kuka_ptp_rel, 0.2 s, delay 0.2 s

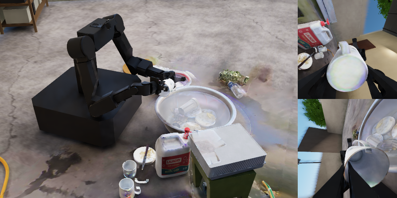R joints -17 9 16 -106 -89 -28 55, 435 -8 416, 38 91 -18, 9 -23 -97, 7. L joints 19 -14 -18 73 114 -17 -69, 446 52 365, 14 -97 18, -24 15 96, 83. Camera 871 -1465 1331, -28 78 -56, 94 34 0

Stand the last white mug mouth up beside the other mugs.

R: PTP_REL {A1 0.04, A2 0.04, A3 0.02, A4 -0.34, A5 -0.03, A6 -0.27, A7 -0.02}
R: GRIP(0.0)
L: PTP_REL {A1 -0.08, A2 -0.04, A3 -0.06, A4 0.02, A5 0.10, A6 0.29, A7 0.07}
L: GRIP(99.1)
